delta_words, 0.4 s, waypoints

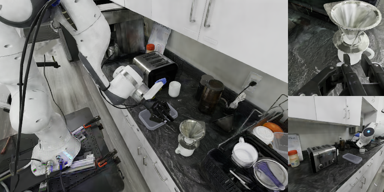R 118 569 459, 72 53 -45, -53 0 -85, 26. Camera 719, -1 66 75, 100 1 0

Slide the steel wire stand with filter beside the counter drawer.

R right 48 down 32 near 43 tipaway 0 close 1
